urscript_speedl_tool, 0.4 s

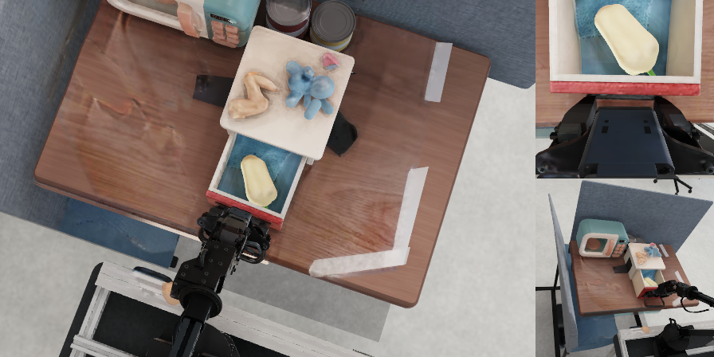R -40 1099 104, 10 94 33, 94 2 -35, 55. Camera 1161, 0 99 15, 100 0 0

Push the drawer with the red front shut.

speedl(in_tool([0.102, 0.002, 0.057, -0.01, 0.17, 0.00]), a=5)
rq_move(0)
